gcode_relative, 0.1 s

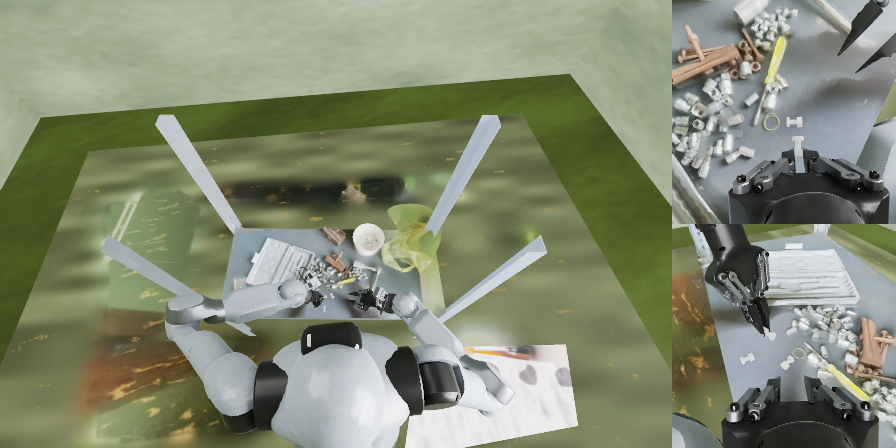R 346 -74 95, 36 67 -66, 88 -47 1, 27. L 361 43 67, 15 -33 -93, -91 -42 1, 10. Camera -5 -11 1400, 49 -3 -87, -9 -100 -2

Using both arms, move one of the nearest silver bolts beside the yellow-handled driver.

T1 G91 G1 X2.8 Y7.2 Z-2.4 A-0.4 B0.1 C2.8 S26.6
T2 G91 G1 X1.9 Y-4.4 Z2.5 A-0.3 B-0.4 C-3.8 S0.0
